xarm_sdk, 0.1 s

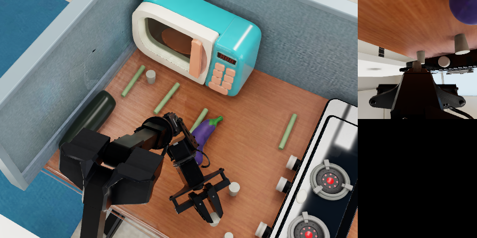R 248 -68 56, -40 -76 -51, 87 -49 5, 13. Camera -11 -160 857, 42 25 -87, 51 -86 0
arm.set_servo_cartesian([247.8, -67.8, 56.3, 173.9, 59.0, 55.5])
arm.set_gripper_position(193)

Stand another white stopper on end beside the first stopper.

arm.set_servo_cartesian([241.7, -69.8, 52.0, 176.9, 60.9, 59.7])
arm.set_gripper_position(137)
